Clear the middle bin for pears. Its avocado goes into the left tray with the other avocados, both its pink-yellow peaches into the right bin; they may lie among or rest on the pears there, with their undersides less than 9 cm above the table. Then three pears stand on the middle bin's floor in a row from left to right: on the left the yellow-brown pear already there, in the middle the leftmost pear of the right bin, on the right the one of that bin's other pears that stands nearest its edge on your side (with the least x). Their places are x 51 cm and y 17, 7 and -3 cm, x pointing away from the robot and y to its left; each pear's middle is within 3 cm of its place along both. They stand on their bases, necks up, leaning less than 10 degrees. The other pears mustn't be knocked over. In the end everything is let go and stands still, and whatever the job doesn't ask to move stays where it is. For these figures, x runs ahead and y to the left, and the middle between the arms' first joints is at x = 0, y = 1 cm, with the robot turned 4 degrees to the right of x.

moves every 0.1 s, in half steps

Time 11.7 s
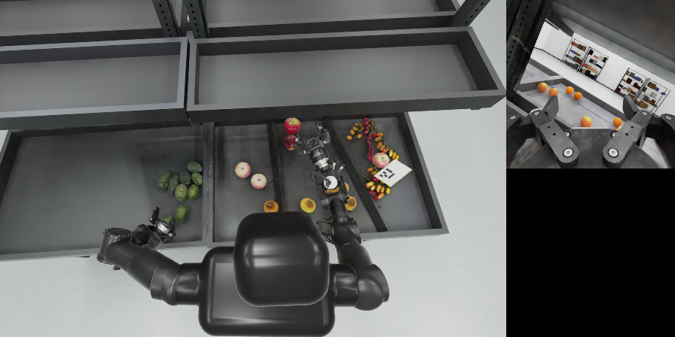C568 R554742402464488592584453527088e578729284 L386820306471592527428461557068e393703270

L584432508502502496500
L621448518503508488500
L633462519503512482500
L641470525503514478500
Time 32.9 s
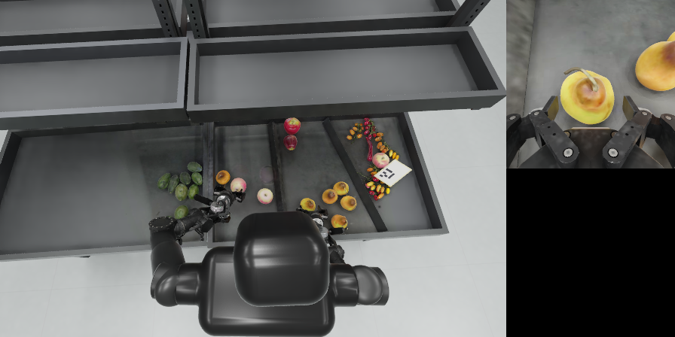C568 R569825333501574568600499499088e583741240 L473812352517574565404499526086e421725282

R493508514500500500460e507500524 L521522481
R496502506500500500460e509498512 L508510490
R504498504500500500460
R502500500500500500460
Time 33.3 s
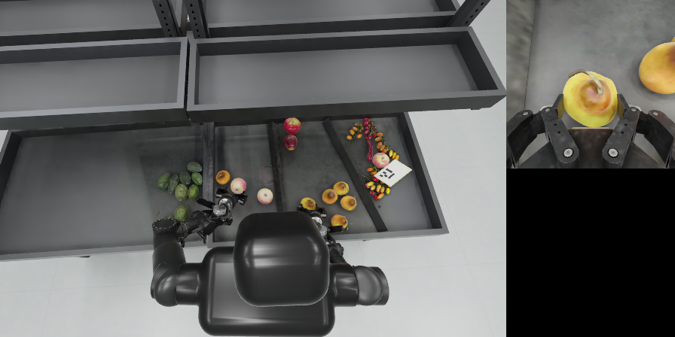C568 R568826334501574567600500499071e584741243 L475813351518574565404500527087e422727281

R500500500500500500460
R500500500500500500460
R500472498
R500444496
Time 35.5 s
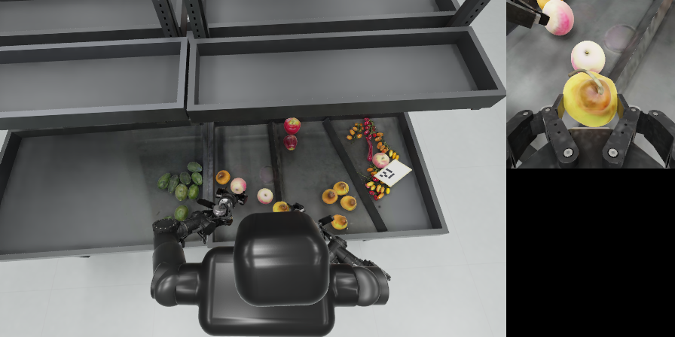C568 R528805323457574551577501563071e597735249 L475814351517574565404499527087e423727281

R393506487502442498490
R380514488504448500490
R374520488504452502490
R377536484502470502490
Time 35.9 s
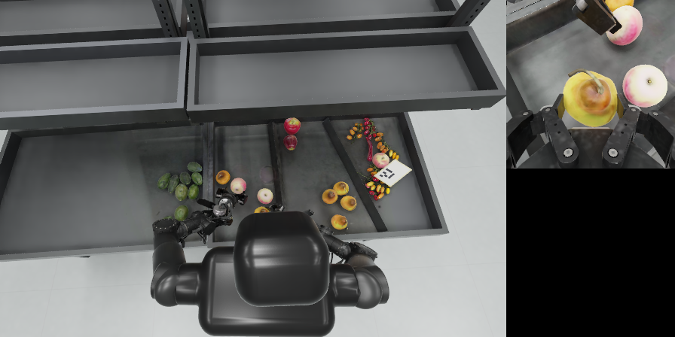C568 R505810318442574533550500587071e589736263 L475814351517574565404499527087e423727281

R386550488502490500490
R419558486
R450558492
R482548497
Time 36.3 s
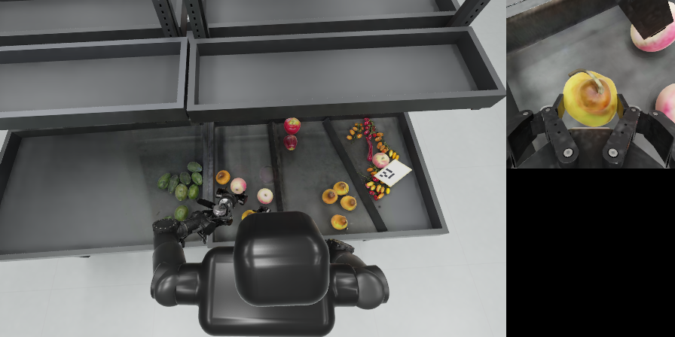C568 R492822316441574532548500588071e574739267 L475814351517574565404499527087e423727281

R490528498
R494510500500500500514e491494516
R494500500500498500513e499494514
R500496508504498500511
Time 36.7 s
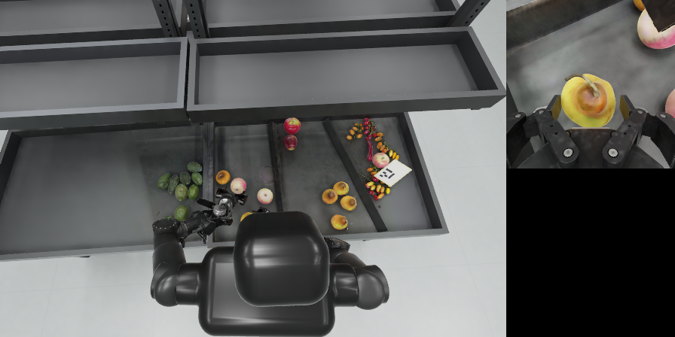C568 R491825316441574532547500588082e571738268 L475814351517574565404499527087e423727281

R502500504
hold
hold
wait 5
R508476494
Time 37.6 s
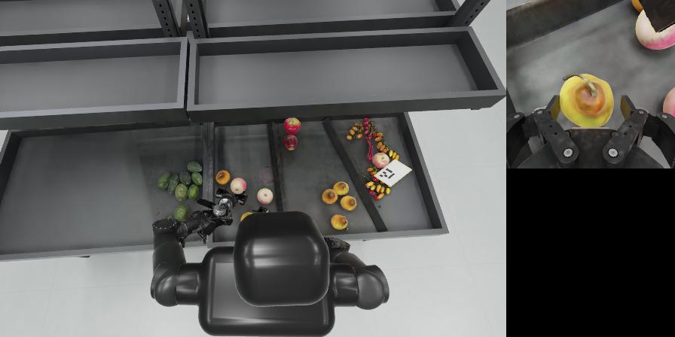C568 R491824316441574532547499588083e573738268 L475814351517574565404499527087e423727281

R519452489
R548430500498510500500
R572416512498518498500
R592440545498532496500
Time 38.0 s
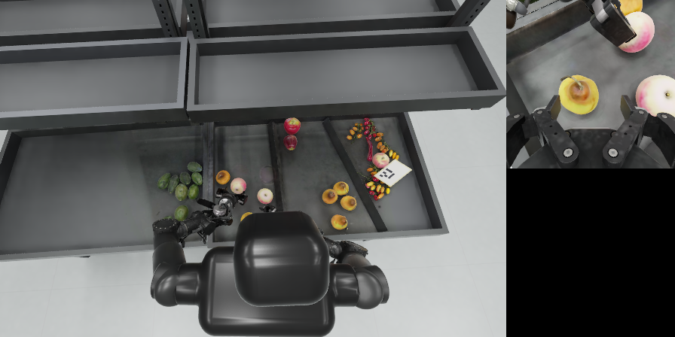C568 R501809318445575538556500583083e585737265 L475814351517574565404499527087e423727281

R603470573496544496500
R590500583494540496505e518490509
R570516582496532496505e501490528
R543520570500518496500
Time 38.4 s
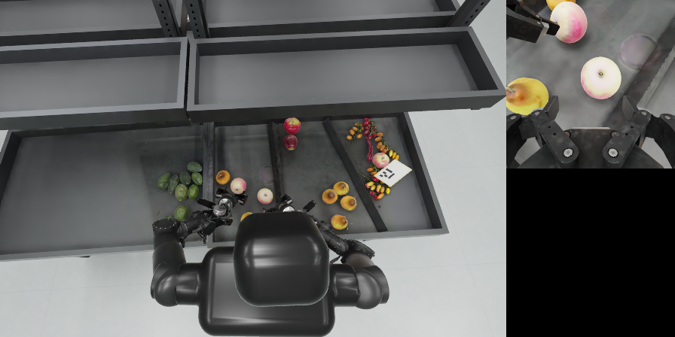C568 R518810334459578548576500565087e589736265 L475814351517574565404499527087e423727281

R514520547
R497510522
R498500510
R494496502
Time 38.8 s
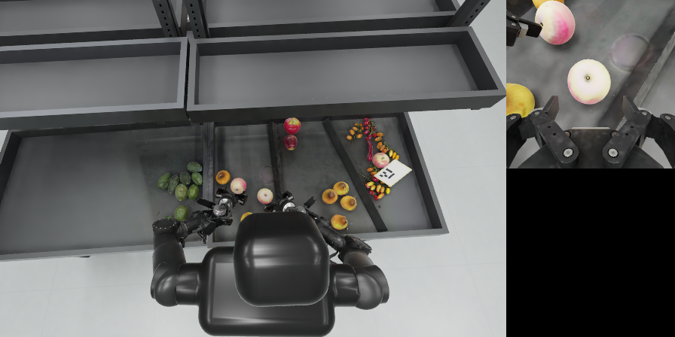C568 R520812338460578549577500564087e587735268 L475814351517574565404499527087e423727281

R496498502
R496498502
R496498502
R496496502
R496496502
R496498502
R496498500
R496496500
R496496500
hold
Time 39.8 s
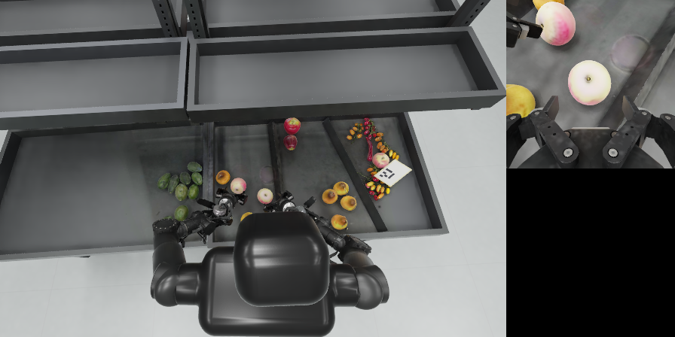C568 R519812338459577549577500564087e586735269 L475814351517574565404499527087e424727282

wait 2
R489520513 L505514516488500501500
R479542527 L508528532478500505500
R468550534 L516534551482500505500
R462550536 L520546551488500503500
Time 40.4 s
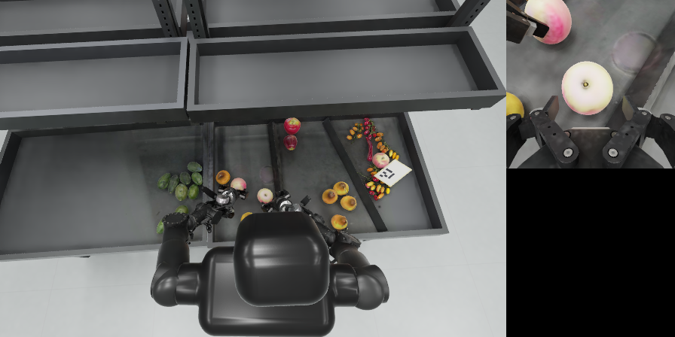C568 R516821343460578549577500564087e577735274 L475821357515583554404500526087e433726287

R469536528 L516538535494500502500
R475520519 L513524521
R486506509502498500460 L506510510500500502460
R503494520506498496460 L504500504500500502460
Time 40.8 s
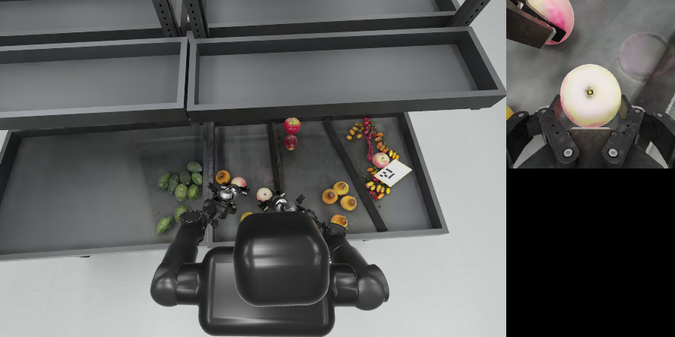C568 R512826346459577548576500565076e568732280 L477826361514584553403500526080e445727288

R500496508502500500460 L502500500500502500460
R498498502500500500460 L500500500500500500460
R498498502500500500460 L500500500500500500460
R498498502500500500460 L500500500500500500460
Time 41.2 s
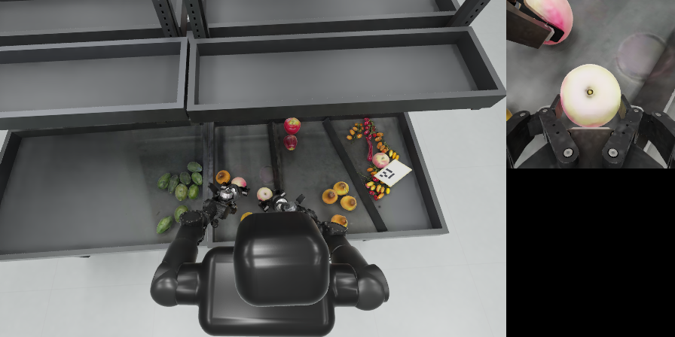C568 R513826346460578548576500565075e569732281 L477826361514584553404500526079e443727289

R498468500 L500472498
R500440498 L500442494
R506438500 L496434500
R512448499 L494442502
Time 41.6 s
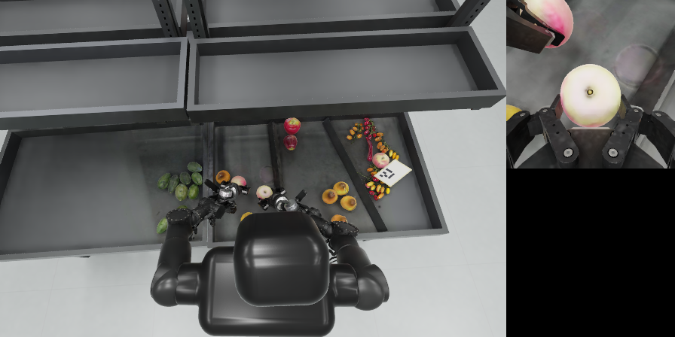C568 R512815346459578548576499565075e578731281 L477816359514584552404500526079e434724289

R506470498 L496466502
R504492500 L498488502
hold
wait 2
R520486503500508502490
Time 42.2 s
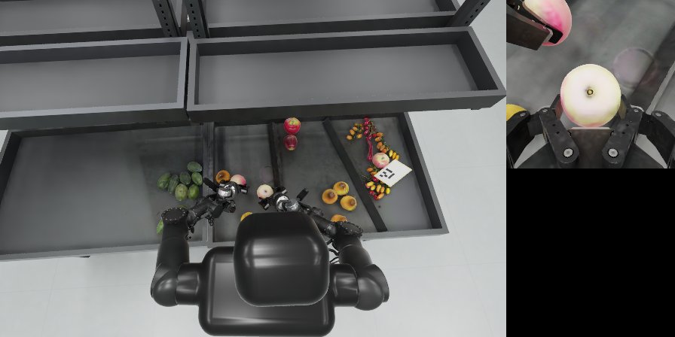C568 R513812346460577549577500564075e581731280 L477813359514584553404500526079e431723290

R540470506500514502490
R580470510500530500490 L521500489500512500490
R609476515500544498490 L541502476500522500490
R624490510498552498490 L560506465500538500490
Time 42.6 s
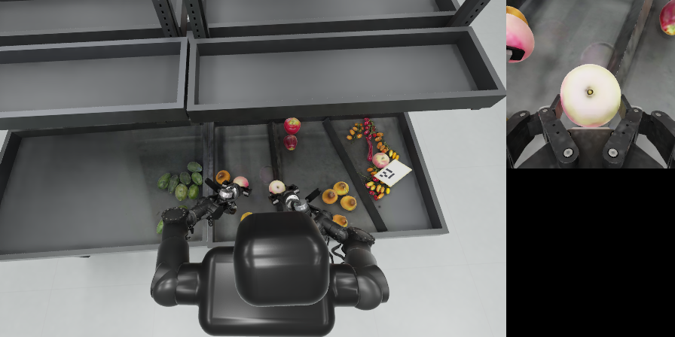C568 R531806349473577558591499542075e589731274 L482814356520584551407499538079e431722290

R622498508498556500490 L568506459500550500490
R624514508498554500490 L570506457500556500490
R624522510500552500490 L568508459500558500490
R620544508500538500490 L576514456500554500490
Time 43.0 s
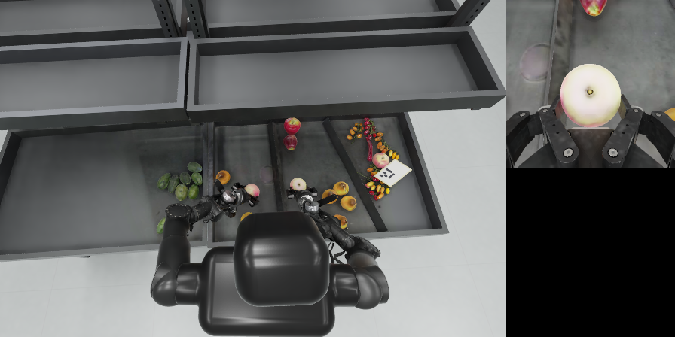C568 R556808353496577564600500505075e592734267 L497816347539584538430500571079e434721293

R608564507498522500490 L584518452502548500490
R574570504498510498490 L574528458500528498490
R536564506 L554538471500508498490
R502546504 L527538481
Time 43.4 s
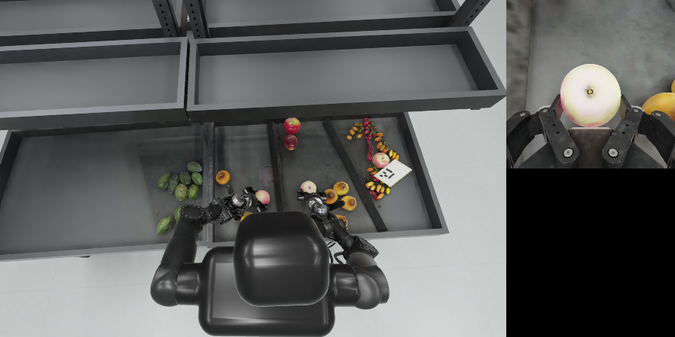C568 R569822353501577563600500498075e591734267 L509822340545583532443500582079e444723292

R496528504 L513530487
R492510504500498500514 L502516496500500502514
R494500504500500500513 L502506496500500500509
R496496504502500500511 L502502498500500500507
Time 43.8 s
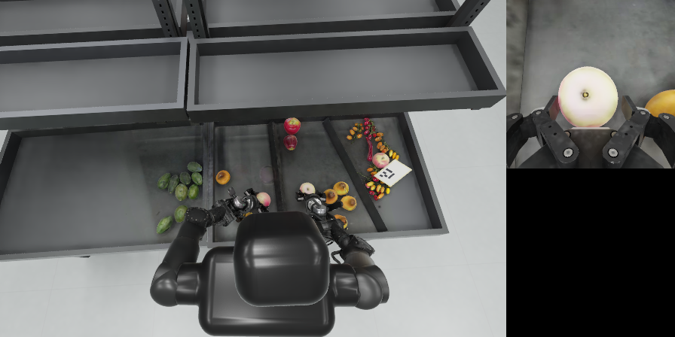C568 R569825353502577563600500498086e589735268 L510824339545583532443500582086e447725291

R496496504
hold
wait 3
R498478492 L494480494
R497458482 L487458489
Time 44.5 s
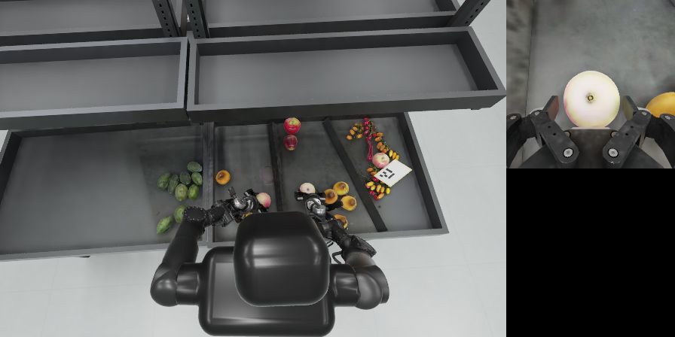C568 R568821353501577564600500498087e590735267 L510822338544584531443500582087e443724291

R478448467500492500500 L473426485
R454448456500486500500 L461408476502498498500
R422468454500466502500 L442420453504492494500
R402488459502450502500 L427438430506488492500
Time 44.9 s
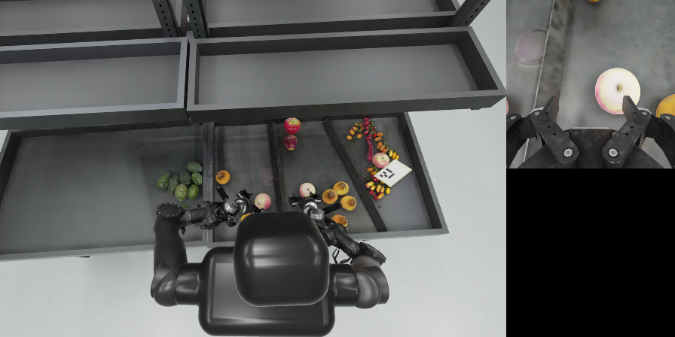C568 R555812345489576564599501517087e597733262 L501806330545582536440498580087e424717291

R408498465502448500500e508496502 L418474408504486492500e393500429
R411498474504446500500e503494514 L419498402504486490500e408508415
R407502473504446502500 L427524402500488492500
R407502475504446500500 L436538413498492496500
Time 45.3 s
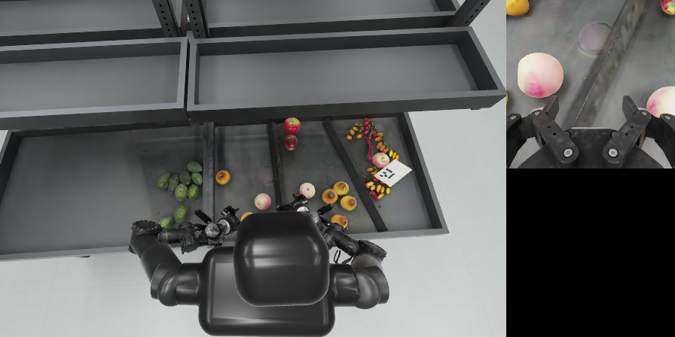C568 R534813337463575555584501555087e597732265 L487806313547577543434499575087e407718277

R407502479504458500500 L463540446
R405500483504468502500 L483538471
R425500486502482502500 L498520492
R448500491 L502506494e501510486
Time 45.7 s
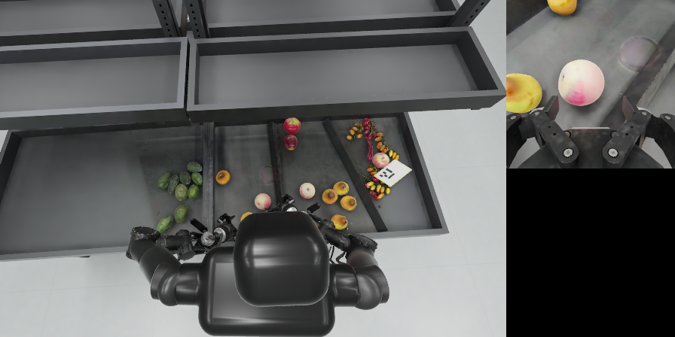C568 R518813334453574549572500569087e591733270 L483811308547577543433500574087e406720273

R474502495 Le499506488
R490502498
hold
hold
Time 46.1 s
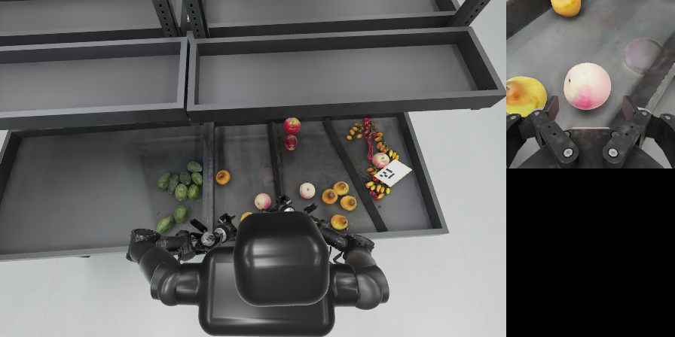C568 R516814333453574549572500569087e588734270 L483812307547577543433500574087e407721272

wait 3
R488520509 L513520513
R473540519 L525540523
R463548526500498500500 L537552530
R458550530 L540554532
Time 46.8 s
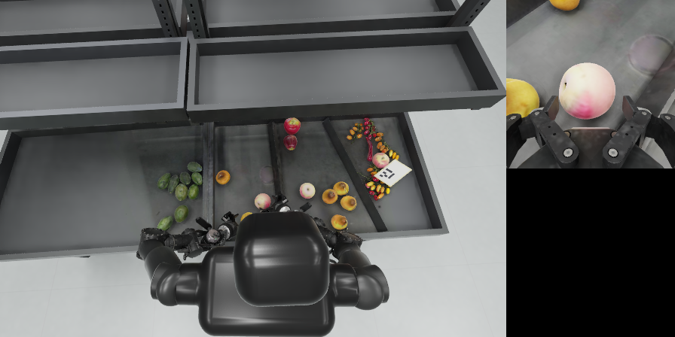C568 R512823337453574548572500570087e579735273 L488820312546578542433500574087e413726273

R467534524 L531538524
R475518515 L521522515
R488508507500498500460 L510510508500500500460
R494500502500500500460 L506502504500500500460
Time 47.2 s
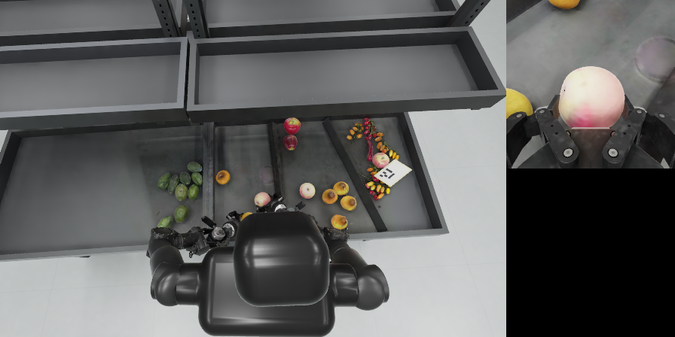C568 R508826340453574548571499570079e570735276 L491825314547578542433500574070e419729274

R498500500500500500460 L502500504502500500460
R500500498500500502460 L500500502500500500460
R500500498500500502460 L500500502500500500460
L500500500500500500460
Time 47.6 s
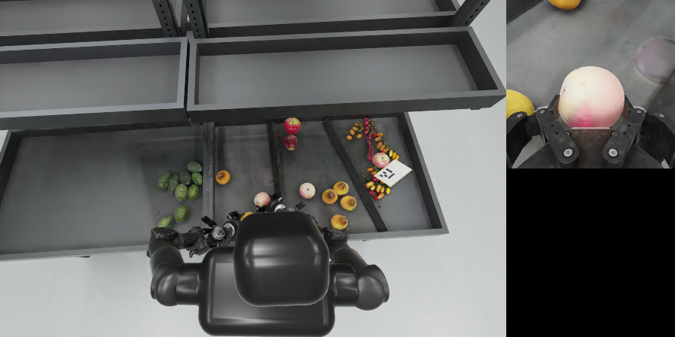C568 R508826340453574548571500570079e571735276 L491825314547577542433500574065e418729275

R502472498 L498472500
R504444496 L496444498
R508438498 L498436504
R512448499 L496442504
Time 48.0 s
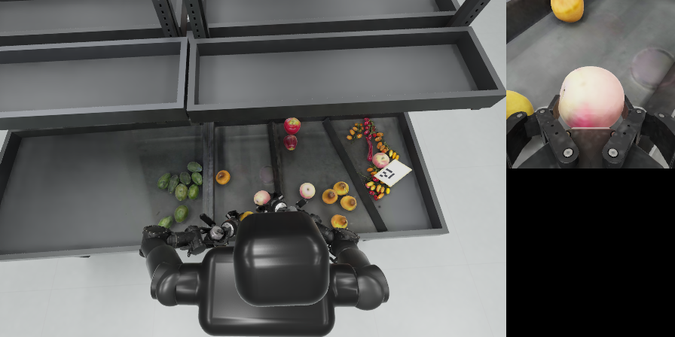C568 R508816339453574548571500571079e579734275 L491815313547578542433500574065e414725275

R508472498 L498466504e482490493
R506492500e512494507 L498488504e494502492
R504502498e506494506
R502496504
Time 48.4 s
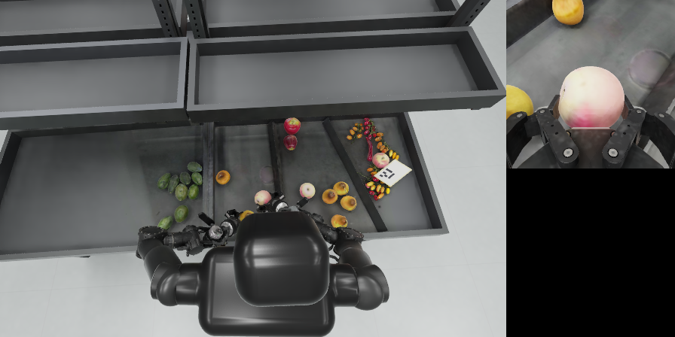C568 R509814339453574548571500570079e582733276 L490812314547578543433500574065e411724274

R502496504
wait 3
R518482499500504500490
R538466498500506500490
R583470490500514500490 L497500526500494500490
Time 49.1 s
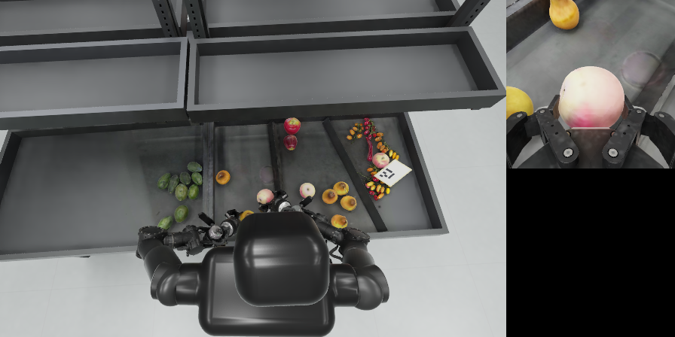C568 R514809339454573550573500568079e588732274 L490812314546578543432500573065e412724275

R619478486500522498490 L491502552500488500490
R641502481498528498490 L485502593502476500490
R645514479498528498490 L482504617502466500490
R635544479496522498490 L482504631502458500490
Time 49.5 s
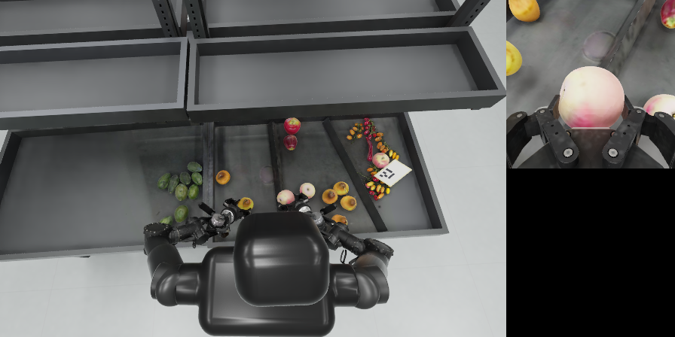C568 R540808337463573558584500554079e602729264 L486813334537578551419500558065e418726278

R623566480496516498490 L479508633500456502490
R581578484498508498490 L484512631500466500490
R541578490 L486514631502476500490e586506538
R506556492 L489522602502488500490e587502532
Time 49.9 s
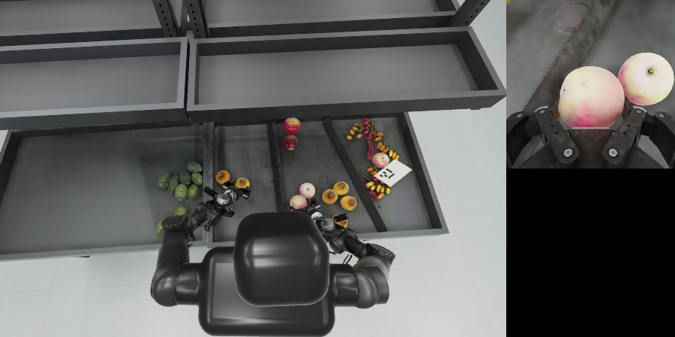C568 R554822335467574559587500549079e603730261 L482817360525578558408500539065e433728285

R498536496 L495532566
R494514502 L498530532
R496504500 L503522512
R496500500500500500514 L506512500500500500514
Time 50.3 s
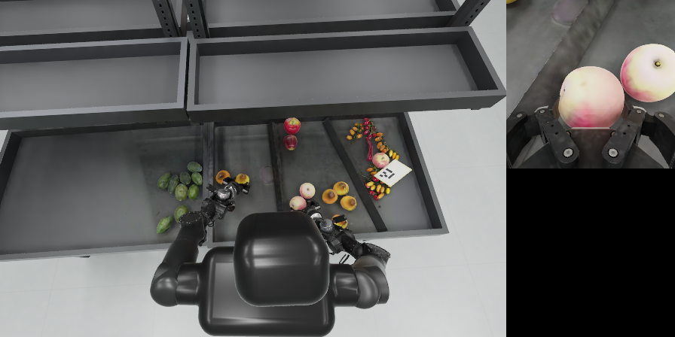C568 R554825335467574559587500549079e600731262 L481823366524578558408500538066e445728288

R496500498500500500509 L502502500500500502513
R496500498500500500507 L500498502502500500511
hold
hold
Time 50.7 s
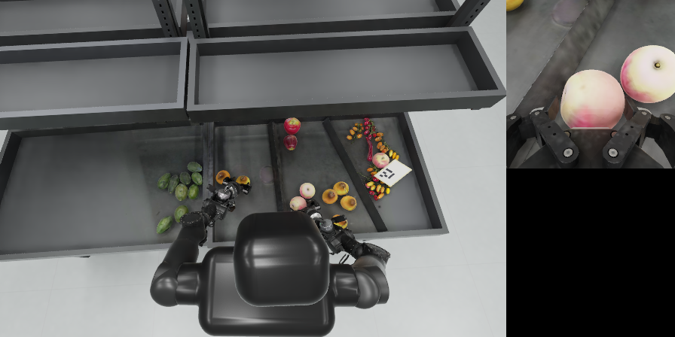C568 R554825335467573559587500549087e600731262 L481822366524577559408500538077e446728287

hold
hold
R505480488 L496478492
R509456480 L493456484
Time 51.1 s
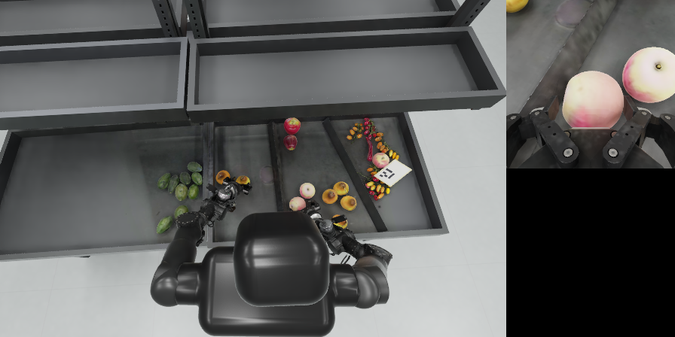C568 R553822334467573559587500549087e603730260 L482819365524577559408500539077e439727286

R536434464498504500500 L466434466
R557424449496508498500 L442422453502496500500
R587438434492520496500 L413426446508490498500
R606454425490530496500 L401436439512488495500
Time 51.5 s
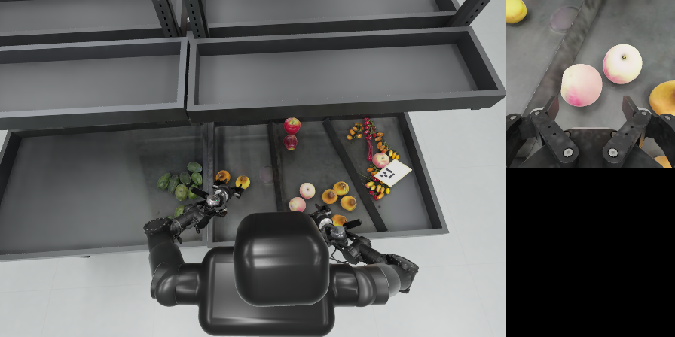C568 R565808324474575560592501539087e616720250 L470804356523574563406500535077e415723279

R614474418486536495500 L389448434512486497508
R616482420484540495500 L387450434512484497508
R618492424486538495500 L397454439508488498507e424460414
R622500426488536495500e523448445 L405460441506490500500e438454421
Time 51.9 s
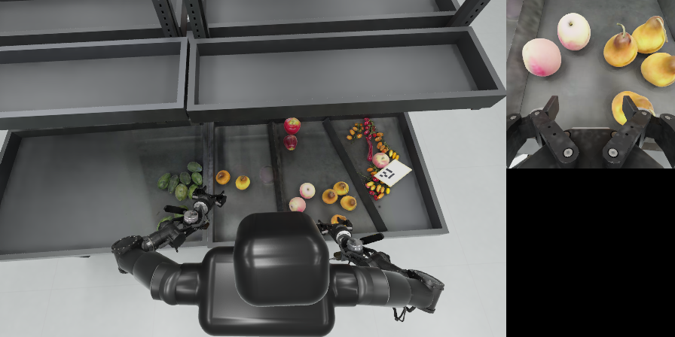C568 R589804310492581559599501512087e624709239 L450792344519567572404500526086e398716263

R615516438488528495500e514462459 L432474455502494500500
R603532447490518498500 L454482468
R569536477496508498500 L479488489
R538536502 L492498496
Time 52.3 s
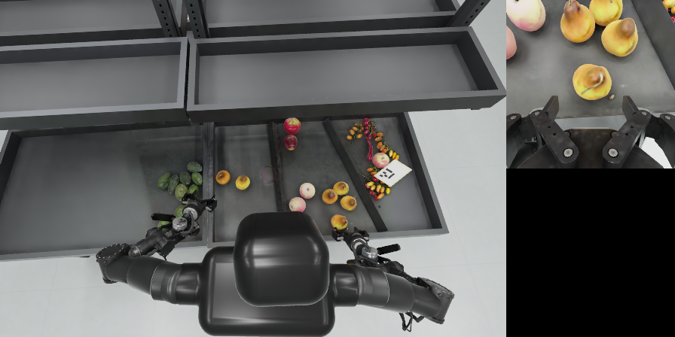C568 R606810302500584555600500501087e625705234 L442789339518567572403499525086e392709257

R510520508 L500500500
R502504508
hold
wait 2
L518512509
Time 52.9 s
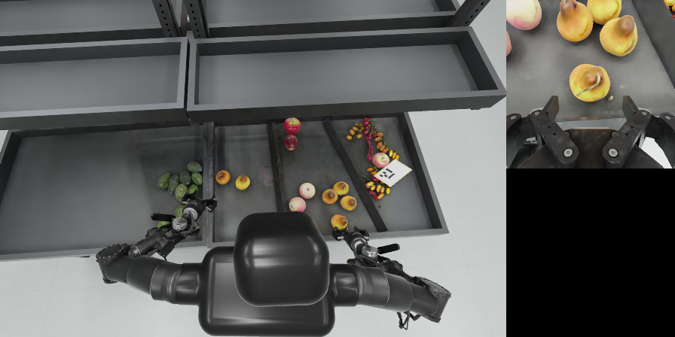C568 R606811303500583555600500501087e625707235 L442789339518567572403499525086e393711258

L537528518
L571548530496504500482
L590562536492506502482
R499522514 L606566545492508502460
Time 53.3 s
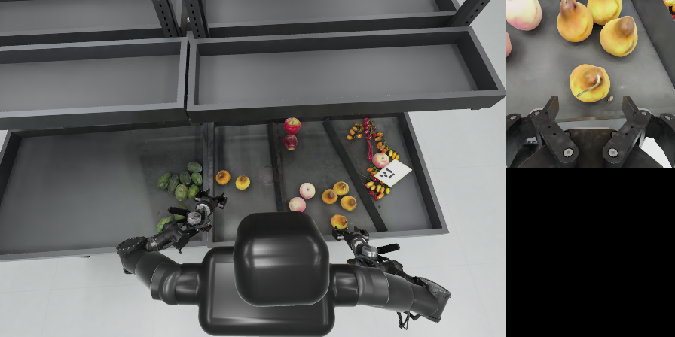C568 R607812304500583555600500501087e624708236 L455800344518570569404499527065e404721265

R499546530 L612568548492508502460
R496556540 L606562545494508500460e604556545
R496558546 L600558541494506500478e606544537
R496544536 L573546526496502500490
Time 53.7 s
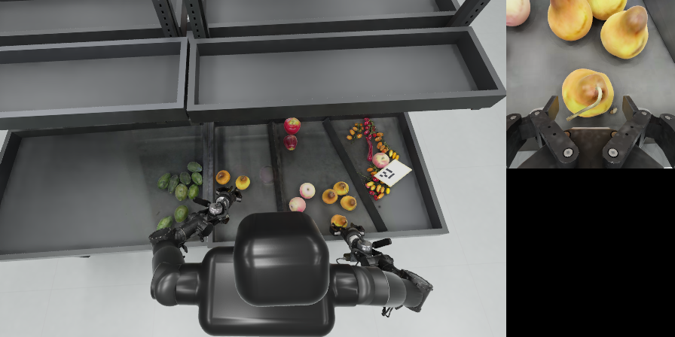C568 R607823310500583555600500501087e619717240 L474814353521574564405500531019e422731274

R495526524 L555526519
R498512510500502500460 L524514509
R498504504500500500460 L510502502
R500500502500500500460
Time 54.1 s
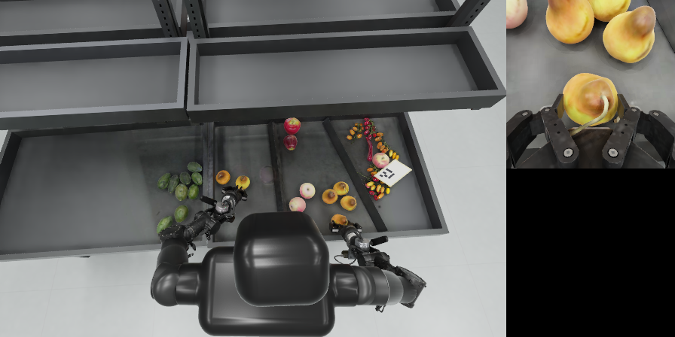C568 R606825313500583556600500501072e617720242 L479816354521574564405500531018e429732276

R500502498498500500460
R500502498498500500460
R500502498500500500460
R500472494
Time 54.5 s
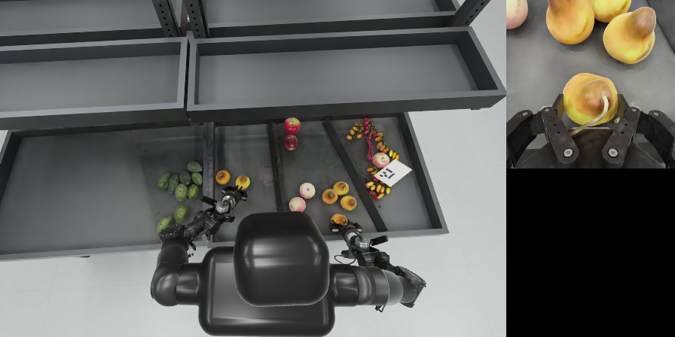C568 R606824313499583555600500501072e618719242 L479816354521574564405500531018e429732276

R500444492
R506438492
R508446490
R506470492
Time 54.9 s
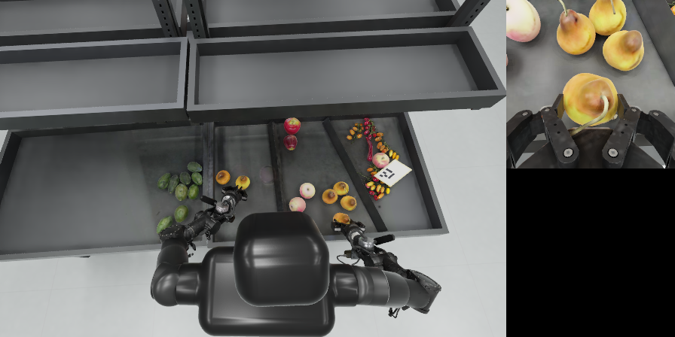C568 R605813312499583556600500501072e622712239 L479816354521574564405500531018e429732276

R506490494
R504500494
R504500496
R504500498
R504500498
R504500498
R504500498
R504500498
R504500498
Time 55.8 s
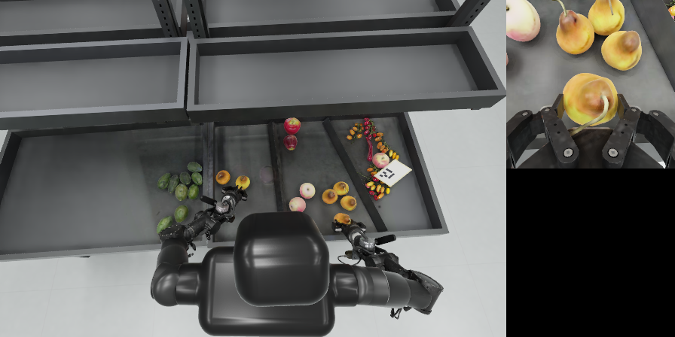C568 R606813312499583555600500501072e623711239 L479816354521574564405500532018e429732277

hold
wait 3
R486480507500498500490 L506502510
R471460513500494500490 L509504520500498500500
R433450529500486500490 L509502526
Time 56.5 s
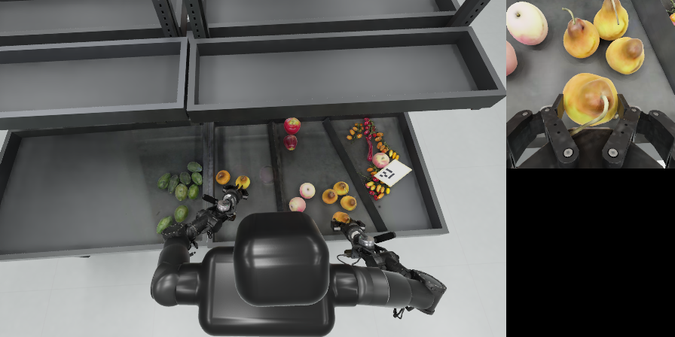C568 R602808313498584554600499504072e624710240 L480817357520574564405499531018e431732278

R406452543500480500490 L509500526
R379456558504472502490 L507498528500502498500
R371464562504468502490 L507498528500506498500
R365474563502466502490 L503498526502506500500
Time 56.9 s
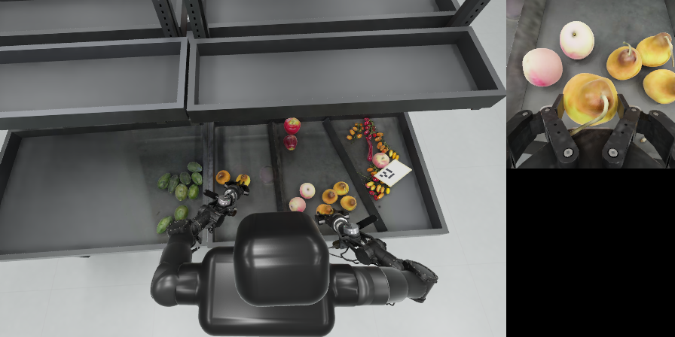C568 R580802322488585552597499523072e621714248 L482817362523574564406500534018e434731281

R363478567504466502490 L503500524502506500500
R362484569504466504490 L496484500
R363488567504466504490 L485468475
R365496567504468502490 L460452454
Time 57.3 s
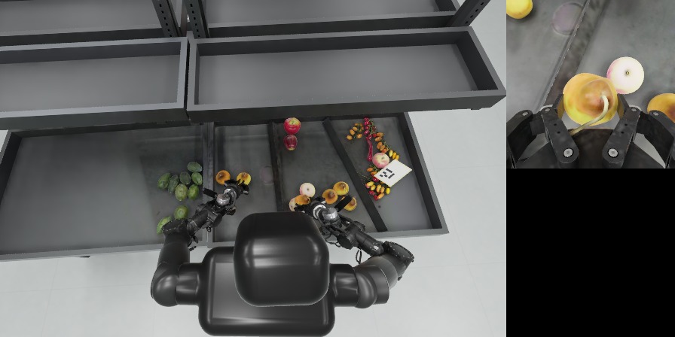C568 R554801333476585548589500546071e611722264 L481811360525573564407500536018e429730280

R361502565504470502490 L439442443
R363514563504476502490e411512598 L413442442504492500511
R365524559504480502490e399506591 L399446443506490498511
R379542558504488502490 L391454441506488498538
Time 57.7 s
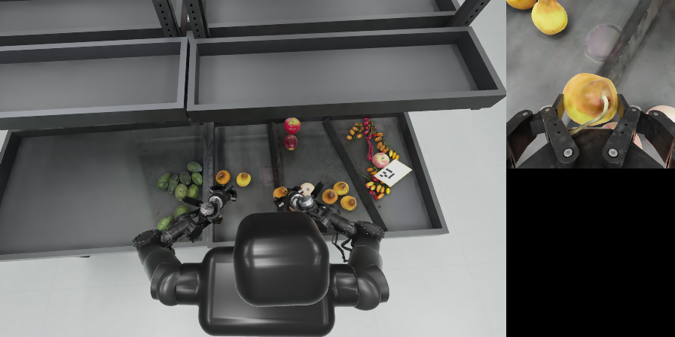C568 R529808345469584544581500558071e593726280 L465798350523570568405500532033e409724269

R389562551502496502490 L385454446506486498533
R425568526 L396462449504490498540
R453562510 L406466455504492500526
R480548503 L432478467502494500520
